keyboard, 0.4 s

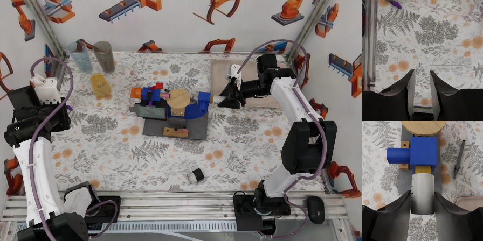R 160 751 511, -89 44 10, 9 -4 99, 32. L -371 722 405, -7 71 70, 99 0 10, 22. Camera 954, 2 87 49, 100 -2 0

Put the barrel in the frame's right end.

R> x32 L> x1
